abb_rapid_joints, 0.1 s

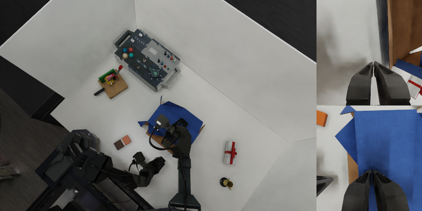R joints 32 16 14 18 50 -67, 338 -9 153, 1 32 -95, 100 0 2, 0. L joints -78 29 28 -118 -44 -30, 204 -63 44, 61 1 -79, 78 -16 60, 0. Camera 205 -39 1269, 17 13 -98, 64 -77 1
T_ROB_R: MoveAbsJ [32.5,16.1,14.0,18.0,50.0,-67.0], vmax, fine, tool0;
T_ROB_R: g_MoveTo 0.0;
T_ROB_L: MoveAbsJ [-78.4,29.2,27.5,-118.4,-43.8,-30.1], vmax, fine, tool0;
T_ROB_L: g_MoveTo 0.0;

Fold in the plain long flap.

T_ROB_R: MoveAbsJ [32.5,17.5,13.9,17.3,49.6,-67.1], vmax, fine, tool0;
T_ROB_L: MoveAbsJ [-79.1,31.4,30.0,-109.2,-45.4,-24.2], vmax, fine, tool0;
